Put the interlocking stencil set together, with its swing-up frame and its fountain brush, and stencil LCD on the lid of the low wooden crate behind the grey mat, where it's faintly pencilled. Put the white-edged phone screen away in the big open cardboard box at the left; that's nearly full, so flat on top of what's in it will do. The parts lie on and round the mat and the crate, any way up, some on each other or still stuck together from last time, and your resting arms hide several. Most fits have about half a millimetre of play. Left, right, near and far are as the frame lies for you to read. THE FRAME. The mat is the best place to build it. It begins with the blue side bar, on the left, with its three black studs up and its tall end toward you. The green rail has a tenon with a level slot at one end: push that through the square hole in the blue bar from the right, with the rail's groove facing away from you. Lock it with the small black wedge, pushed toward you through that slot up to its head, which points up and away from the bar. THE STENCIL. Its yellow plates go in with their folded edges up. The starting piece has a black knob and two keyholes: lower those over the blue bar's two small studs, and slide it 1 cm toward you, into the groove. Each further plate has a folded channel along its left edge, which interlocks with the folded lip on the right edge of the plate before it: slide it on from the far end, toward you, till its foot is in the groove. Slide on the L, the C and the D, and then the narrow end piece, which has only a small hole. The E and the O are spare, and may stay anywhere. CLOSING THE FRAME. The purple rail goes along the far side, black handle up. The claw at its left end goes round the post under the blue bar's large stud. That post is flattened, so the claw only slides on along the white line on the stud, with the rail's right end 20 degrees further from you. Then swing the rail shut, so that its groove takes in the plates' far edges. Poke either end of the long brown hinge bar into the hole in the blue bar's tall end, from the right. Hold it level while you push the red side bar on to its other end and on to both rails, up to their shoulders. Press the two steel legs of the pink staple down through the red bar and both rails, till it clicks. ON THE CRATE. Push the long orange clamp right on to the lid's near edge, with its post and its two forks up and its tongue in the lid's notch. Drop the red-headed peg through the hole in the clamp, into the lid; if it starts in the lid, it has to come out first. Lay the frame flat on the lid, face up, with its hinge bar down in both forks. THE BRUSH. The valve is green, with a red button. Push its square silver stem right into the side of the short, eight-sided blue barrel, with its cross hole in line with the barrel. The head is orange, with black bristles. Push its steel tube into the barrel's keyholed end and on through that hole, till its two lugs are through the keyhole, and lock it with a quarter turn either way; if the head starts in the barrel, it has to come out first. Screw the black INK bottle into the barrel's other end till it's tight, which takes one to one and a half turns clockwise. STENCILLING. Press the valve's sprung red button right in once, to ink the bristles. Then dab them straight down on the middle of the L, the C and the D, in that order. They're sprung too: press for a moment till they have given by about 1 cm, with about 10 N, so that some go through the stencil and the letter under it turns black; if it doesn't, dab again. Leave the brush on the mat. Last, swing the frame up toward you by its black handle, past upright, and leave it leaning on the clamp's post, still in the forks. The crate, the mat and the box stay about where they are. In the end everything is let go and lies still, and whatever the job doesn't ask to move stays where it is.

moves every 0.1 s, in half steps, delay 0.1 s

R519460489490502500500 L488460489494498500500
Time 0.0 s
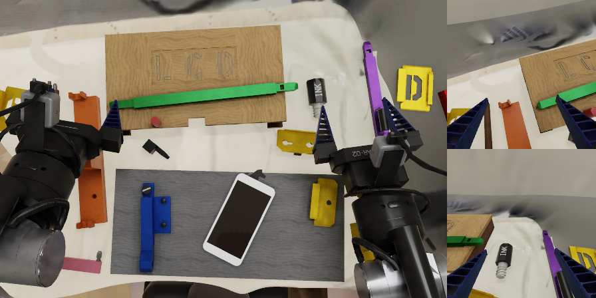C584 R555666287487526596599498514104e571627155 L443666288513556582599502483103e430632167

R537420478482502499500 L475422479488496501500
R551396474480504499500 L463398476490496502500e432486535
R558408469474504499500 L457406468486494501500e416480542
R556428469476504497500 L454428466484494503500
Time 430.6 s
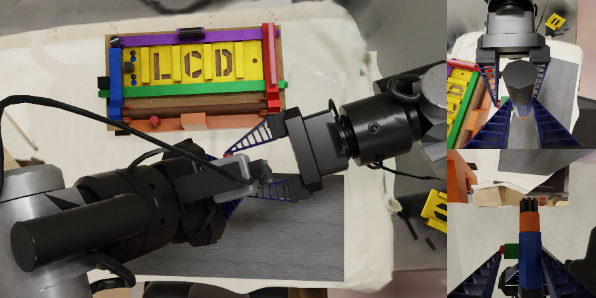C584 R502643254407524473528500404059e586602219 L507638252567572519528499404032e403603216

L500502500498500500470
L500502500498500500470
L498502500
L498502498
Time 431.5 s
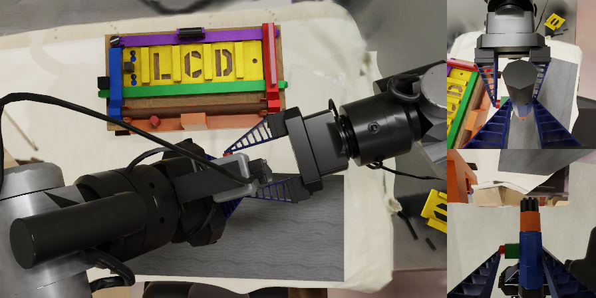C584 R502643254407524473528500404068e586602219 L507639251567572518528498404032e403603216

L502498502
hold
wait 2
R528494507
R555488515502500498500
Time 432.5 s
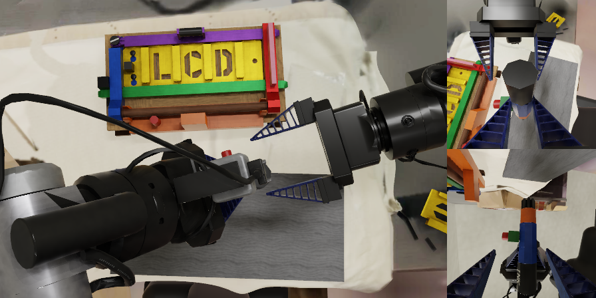C584 R513642257408532475528505404078e591598219 L507639251567572518528498404032e402603215

R532506500523496485500 L452484536504480496490
R528506499521496487500 L442484537504478496490
R530506501521496485500 L446484539504478496490
R530508499521494483500 L446484541504476494490
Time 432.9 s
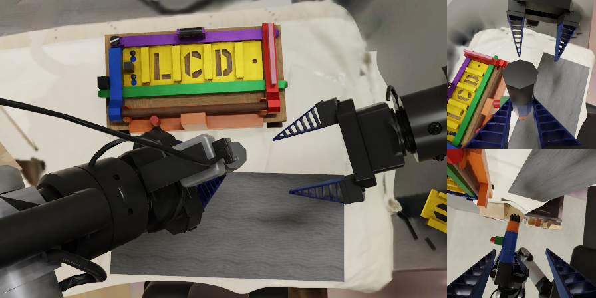C584 R521643257414546479532518407078e598592215 L498636258566570529540500408032e397601211

R528506501519496485500 L450484540504478494490
R528504501521494485500 L452490544504478494490
R530506499521494483500 L453492552506476494490
R526506501519494485500 L458498546504480494490
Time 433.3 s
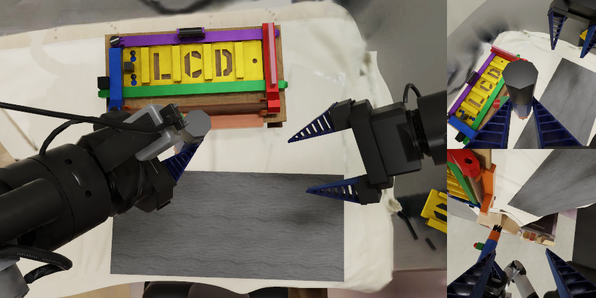C584 R527645257421559484538527412078e603586213 L488633268563565542555502416032e392600205

R528506499519492485500 L462502548504480492490
R532506502519492483500 L459506558504476492490
R528504501517494485500 L465508552504478492490
R526506499517492485500 L471512555504480492490
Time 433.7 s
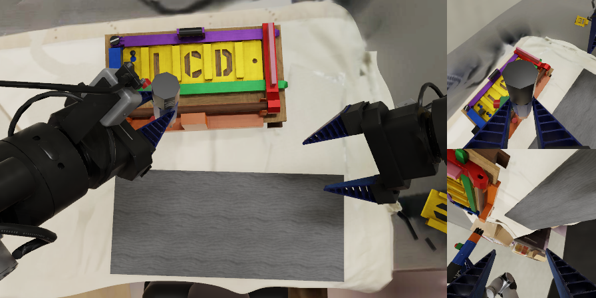C584 R533647258429570489546534418078e607581211 L480633279559560555567502426032e391602201

R528508499517490483500 L475520561504480490490
R528506501517492483500 L475522559504480490490
R528506501517492485500 L477530555504482492490
R530506499517490483500 L479534559504482492490
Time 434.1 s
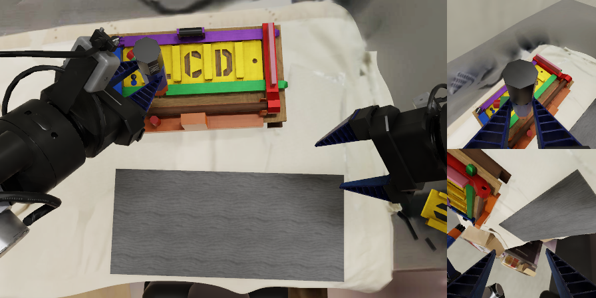C584 R540648258440580495556538426078e610575208 L475636293553553566578500437032e395608200

R528506499515490483500 L481538555502482492490
R532506502517488479500 L486550543502486492490
R538508502519486475500 L488562535502488492490
R522502499513490485500 L489548518500494498490
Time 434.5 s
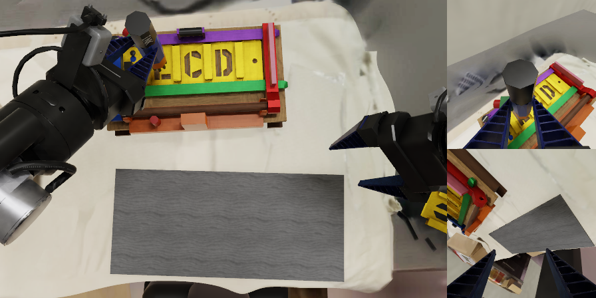C584 R546650258452588500567537436078e612571207 L473644303550548573583497445032e400613199

R524504499511490484500 L494520504
R538510502515486475500
R542508502517482473500
R540508498517482473500
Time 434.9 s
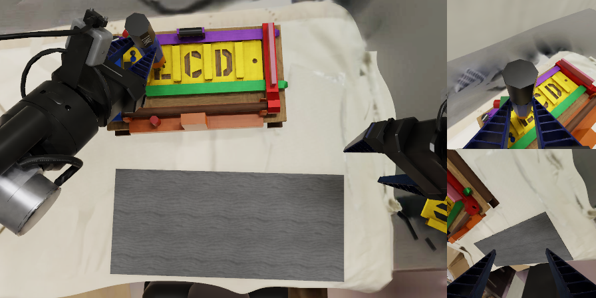C584 R553652259466594506578532446078e613567206 L472648304548548573584497446032e402615198

R544508498515482471500
R542508498513482471500
R524504499507490482500
R518504497505490486500
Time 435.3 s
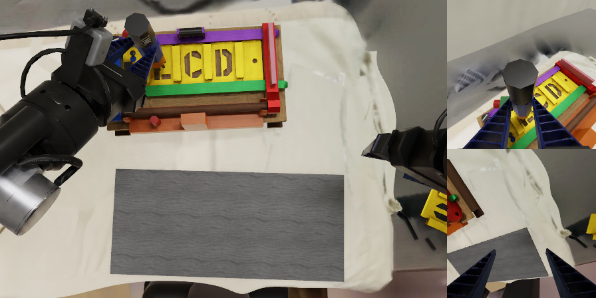C584 R562653259484598513589520459078e613564205 L472648304548548573584497446032e401615198

R526506501507488480500
R526506497507488480500
R512502499504494490500
R510502496502496492500
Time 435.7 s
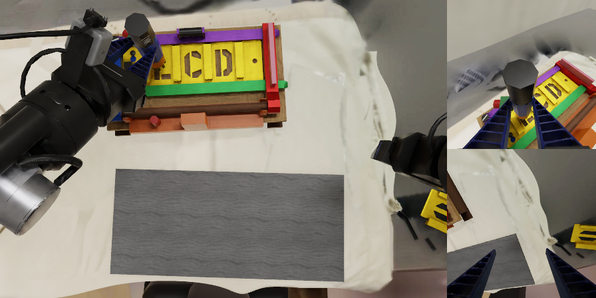C584 R567654259495598517594511467078e613564205 L472648304548548573584497446032e401615198

R516502501502494490500
R514504499502494490500
R514504499502494490500
R512504497502494490500
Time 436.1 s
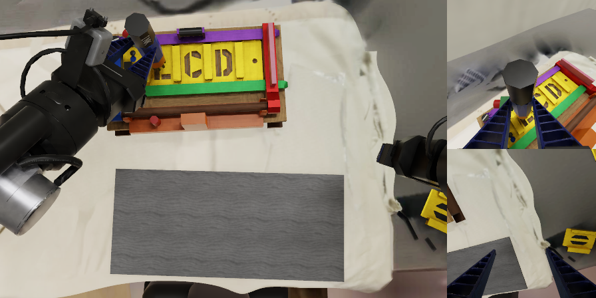C584 R570655259501598519596505471078e613564206 L472648304548548573584497446032e401615198

R512502499502494490500
R506502498502496494500
hold
hold
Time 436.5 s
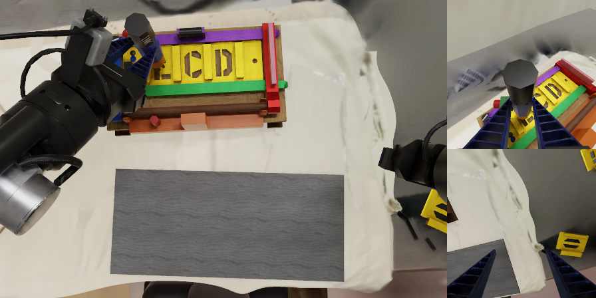C584 R572655259506598521597500474078e613564206 L472648304548548573584497446032e401615198

hold
hold
L502518502
L502536502
L500538500
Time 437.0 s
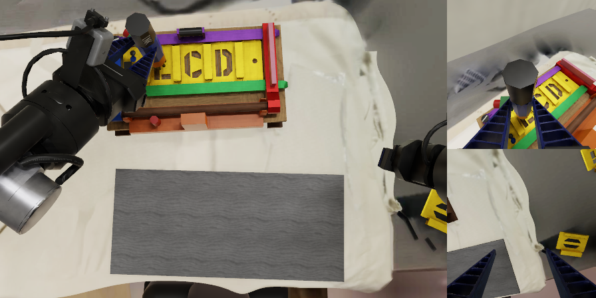C584 R572655259505598521597500474078e613564206 L472650304549547574584497446032e402615198

L498530498
L500524498
L500528496
L498526494
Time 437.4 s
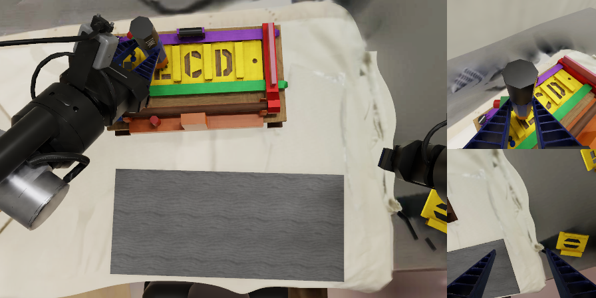C584 R572655259506598521597500474078e613564206 L472653305549546574584497446032e403616198

L496520492
L496514494
L496514494
L496498494
L496480494
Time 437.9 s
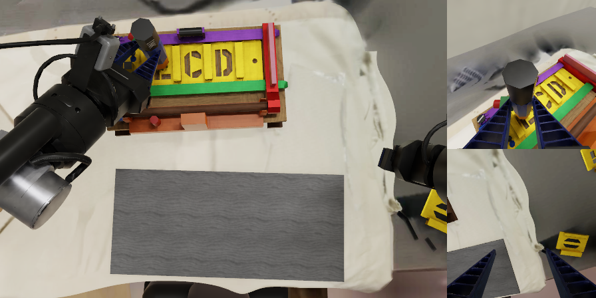C584 R572655259506598521597500474078e613564206 L472654305549546574584497446032e404617198

L510466494
L528454499
L542464504
L538486502
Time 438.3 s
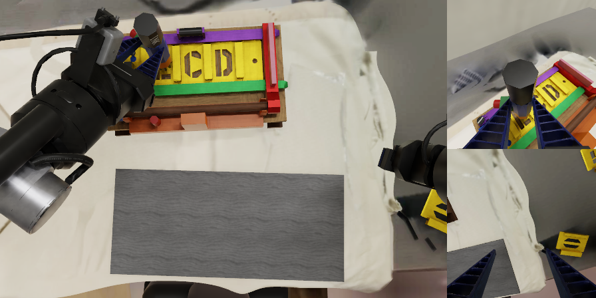C584 R572655259506598521597500474078e613564206 L475648304548548573584497446032e405616199

L532502500
L526500501
L520502501
L516502501
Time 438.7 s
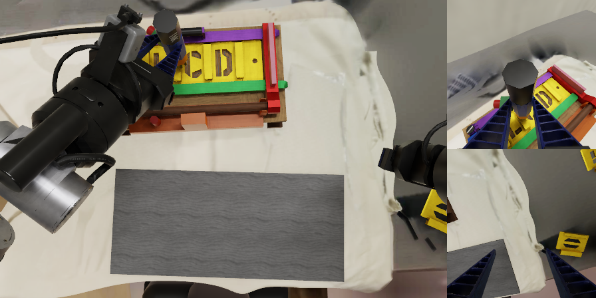C584 R572655259506598521597500474078e613564206 L482647305549547573584497446032e409618201

L514502499
L514502501
L514502501
L512502501
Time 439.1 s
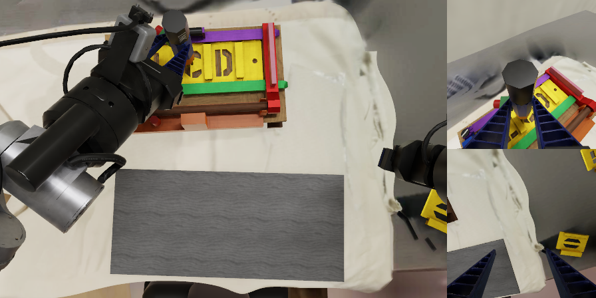C584 R572655259506598521597500474078e613564206 L485647305549547573584497446032e411619202

L506500500
L502502498
hold
hold
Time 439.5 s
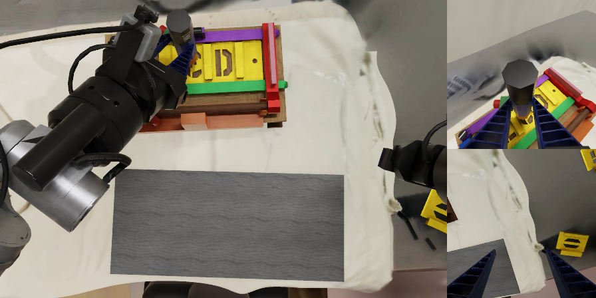C584 R572655259506598521597500474078e613564206 L486647305549547573584497446032e412619202

hold
L470502497
L440502497
L422502500
L456500498
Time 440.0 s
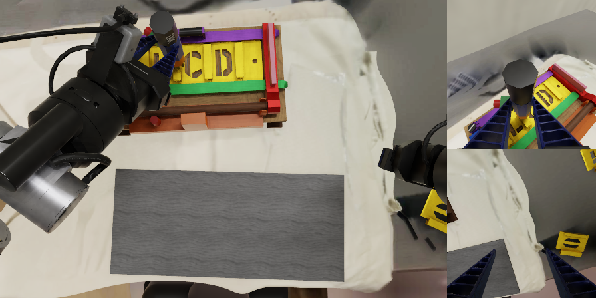C584 R572655259506598521597500474078e613564206 L478647304549548573584497446032e407618201

L472520499
L478538497
L478544497
L492532498
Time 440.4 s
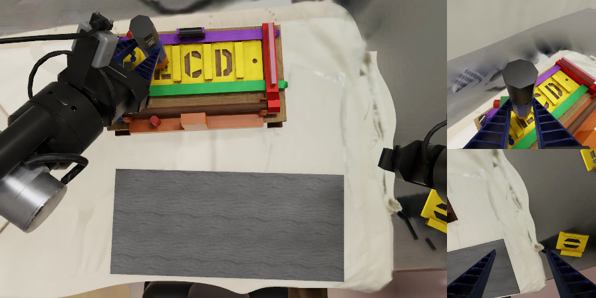C584 R572655259506598521597500474078e613564206 L472653304548548573584497446032e403616198

L500524500
L498532498
L498528496
L496518494
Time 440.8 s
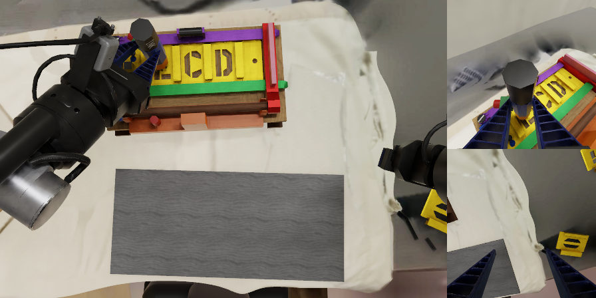C584 R572655259506598521597500474078e613564206 L472655305549546574584497446032e404617197

L496514494
L496514494
L496498494
L494480494
L510464494
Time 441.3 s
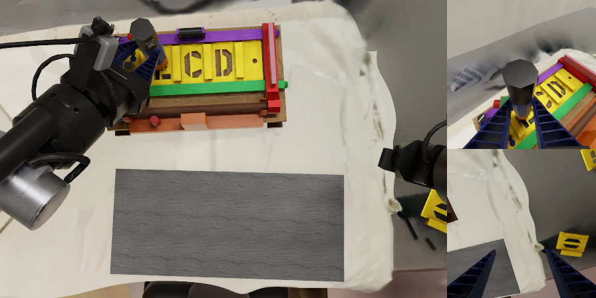C584 R572655259506598521597500474078e613564206 L472653304549547574584497446032e404617198

L526454499
L542460506
L538484506
L532500502
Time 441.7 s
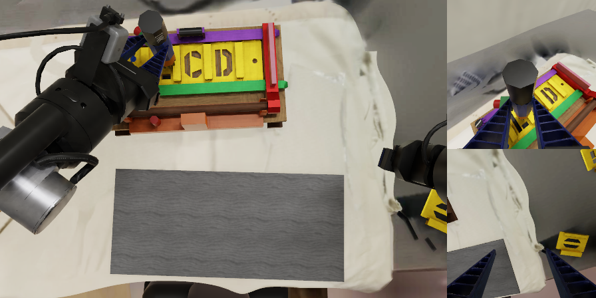C584 R572655259506598521597500474078e613564206 L477647304548548573584497446032e406617200

L526502501
L522500501
L516500501
L514500503
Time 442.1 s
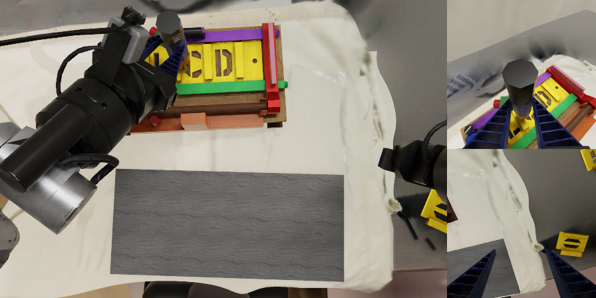C584 R572655259506598521597500474078e613564206 L482647304549548573584497446032e410619201

L514500503
L516500501
L512500501
L506500500
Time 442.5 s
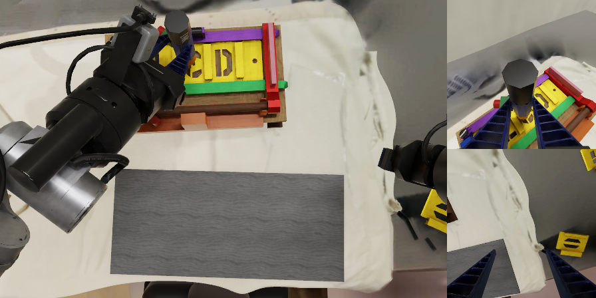C584 R572655259506598521597500474078e613564206 L485647305549548573584497446032e412620202

hold
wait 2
L500520502
L500538502500498498490
L500540498
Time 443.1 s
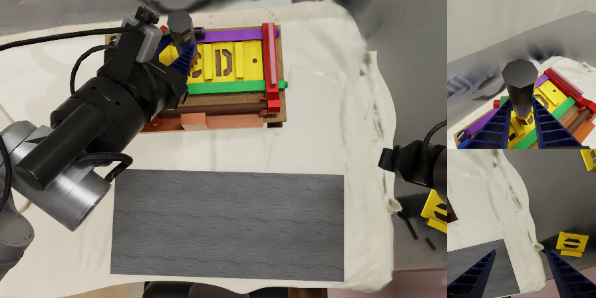C584 R572655259506598521597500474078e613564206 L486649305549547574584497446032e413621202

L500530496
L500522498
L500528496
L498526494
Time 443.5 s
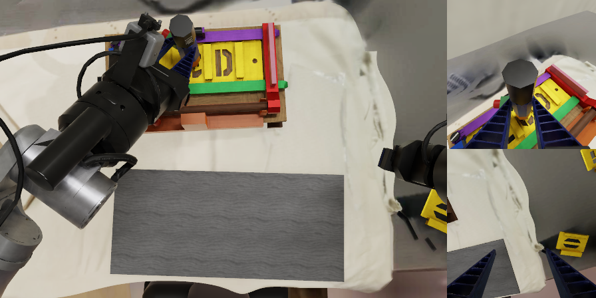C584 R572655259506598521597500474078e613564206 L486653306549546574585496447032e415622200

L498518494
L498514494
L498514494
L496498494
L496480494
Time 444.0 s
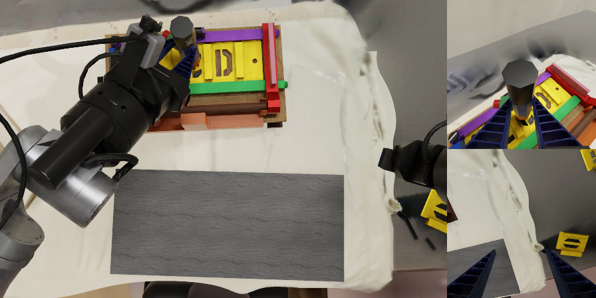C584 R572655259506598521597500474078e613564206 L486654306549546574585496447032e415622200

L512464495
L528454499
L542462504
L538486504
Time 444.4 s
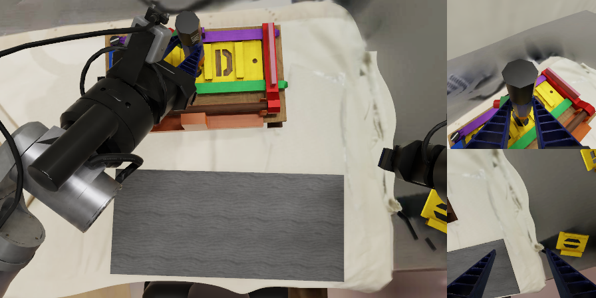C584 R572655259506598521597500474078e613564206 L490647305548547574585496447032e417622202

L532502500
L524502501
L520500501
L516500501
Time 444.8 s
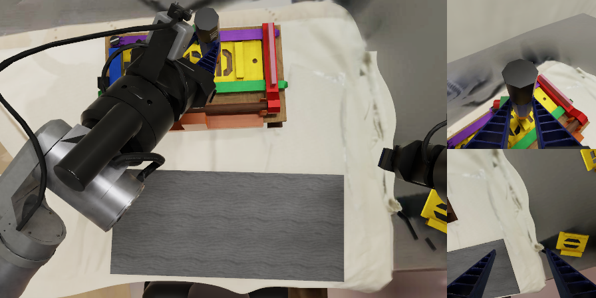C584 R572655259506598521597500474078e613564206 L495647305548547574585496447032e421623204

L516500501
L516500501
L516502499
L514500499
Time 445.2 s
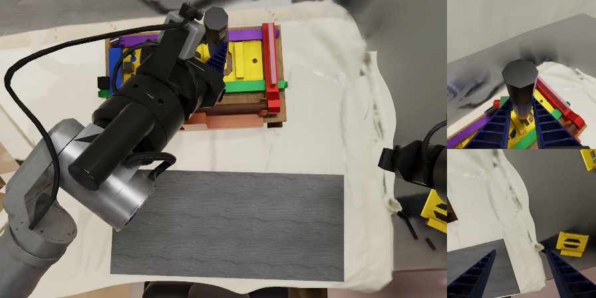C584 R572655259506598521597500474078e613564206 L499647306548547574585496447032e424623205

L506500500
L502500500
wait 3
L500518500
L500538500
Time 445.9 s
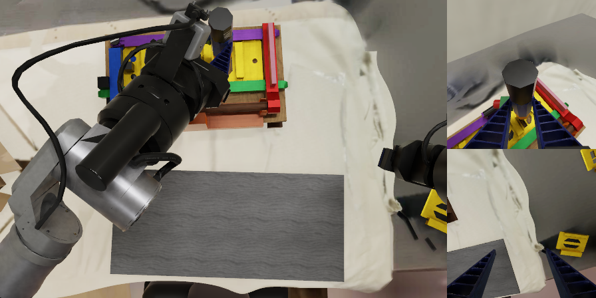C584 R572655259506598521597500474078e613564206 L500647306548547574585496447032e425623205

L500542498
L500530498
L500522498e494498502
L498528496e492498502
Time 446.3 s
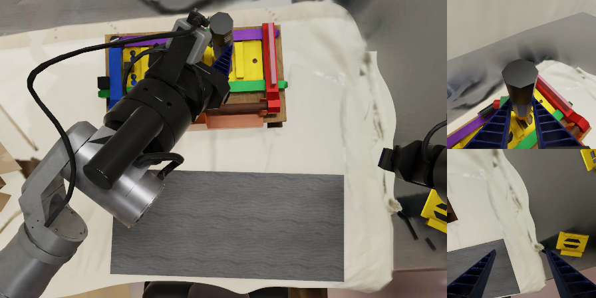C584 R572655259506598521597500474078e613564206 L500652306549546574585496447032e426624204

L498522496
L498514496
L498514496
L496514496
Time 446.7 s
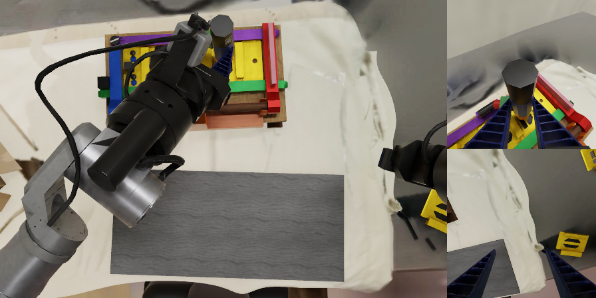C584 R572655259506598521597500474078e613564206 L501654306549546574585496447032e425624204

L496494496
L496476496
L494440498
L492414498
L500430504
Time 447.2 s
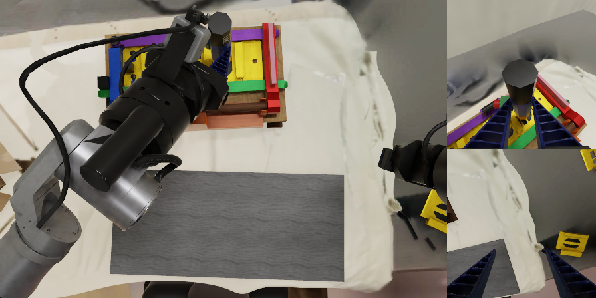C584 R572655259506598521597500474078e613564206 L499647305548548573585496447032e424623206

L502476502
hold
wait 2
L487496479484500493490
L476490459471498489490
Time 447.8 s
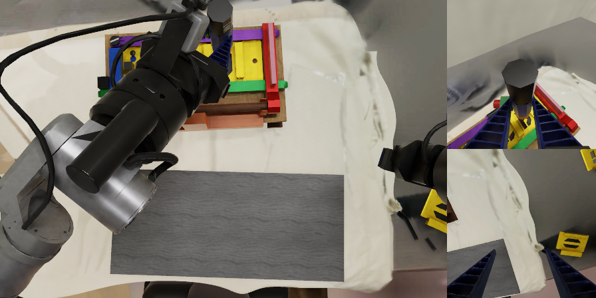C584 R572655259506598521597500474078e613564206 L499641303550550571584491447032e422620208

L468476456469494486490
L474472455469494486490
L474468457469492488490
L474466457469492488490
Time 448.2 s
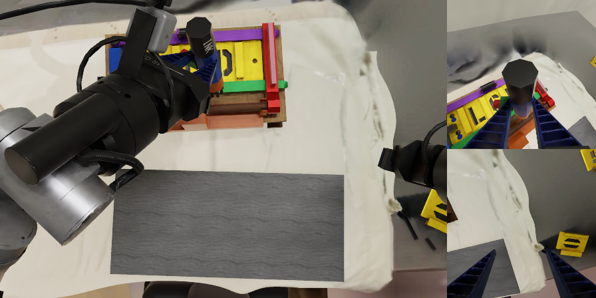C584 R572655259506598521597500474078e613564206 L493637293552562559585471456032e417618209

L474466457469492488490
L472468457468492490490
L476472459468490492490
L476478459468490492490
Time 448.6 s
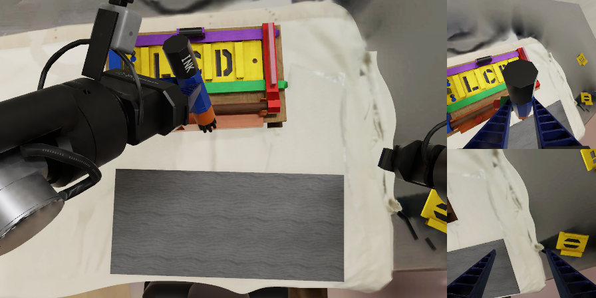C584 R572655259506598521597500474078e613564206 L488633284553571546585456470032e415615212

L478482459468490492490
L476486459468488494490
L478490459468488496490e465466514
L480494459466486498490e457458514
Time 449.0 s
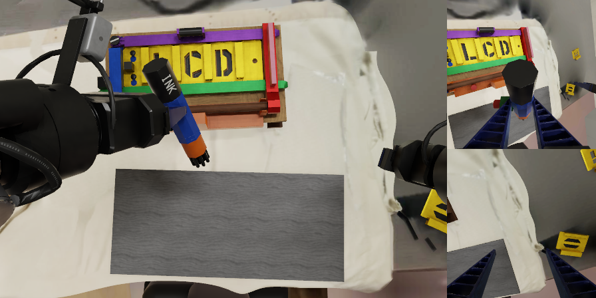C584 R572655259506598521597500474078e613564206 L484630273554579530584446492032e413612215

L480498461466486500490
L482500457466488500490
L482500459468486500490e472470507
L484502461468486500490e464462506
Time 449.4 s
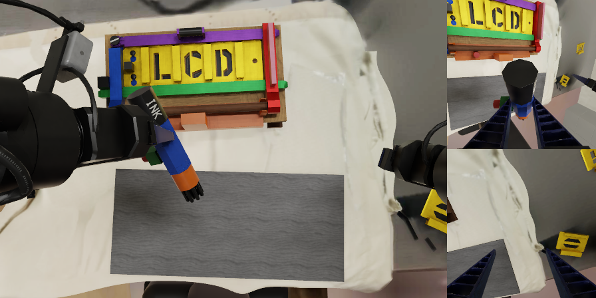C584 R572655259506598521597500474078e613564206 L480630264552584516583446512032e409607217

L484508461468486504490
L488510459468486504490
L488522459468486506490e480478501
L488534459468486506490e474474499
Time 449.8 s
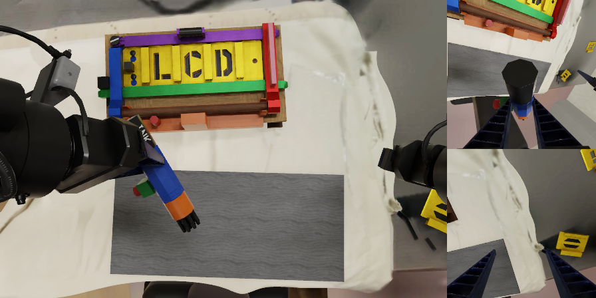C584 R572655259506598521597500474078e613564206 L478632255549587500582454534032e404602218

L488548461468486508490
L492558462468486508490
L495542474480492505490e484488495
L495544478484492505490e480482497
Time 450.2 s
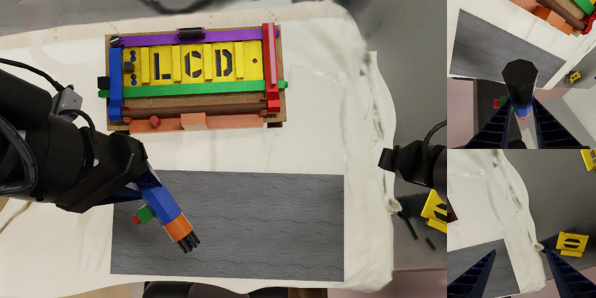C584 R572655259506598521597500474078e613564206 L476641248545588485580467550032e402601216

L491558480482490507490
L493570472478492507490
L497544482486494505490e496498498
L499544484490494506490e496494500
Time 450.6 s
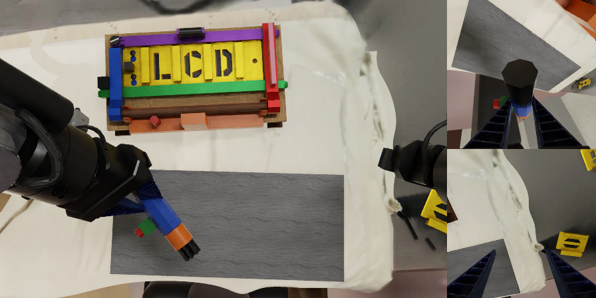C584 R572655259506598521597500474078e613564206 L475652243542588477578478558032e400601215

L495556486488494507490
L495570478484492507490
L499546484490494504490
L499546484490496504490
